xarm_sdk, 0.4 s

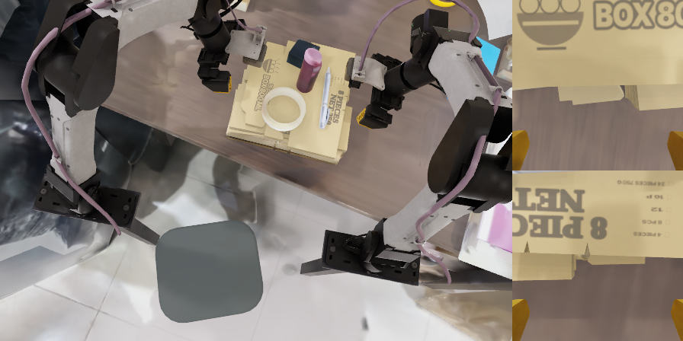R 334 -234 82, 3 38 -93, 100 -1 3, 94. L 344 65 79, -4 -37 -93, -100 7 2, 94. Camera -113 -23 867, 28 -1 -96, 19 -98 6
right.set_servo_cartesian([333.7, -234.1, 81.9, 178.1, -22.2, 90.4])
right.set_gripper_position(850)
left.set_servo_cartesian([344.0, 65.2, 78.6, 179.0, -22.0, -93.4])
left.set_gripper_position(850)

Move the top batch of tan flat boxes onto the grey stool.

right.set_servo_cartesian([315.6, -221.0, 72.3, 181.2, -21.8, 86.8])
left.set_servo_cartesian([339.4, 50.1, 74.5, 178.9, -21.1, -92.7])
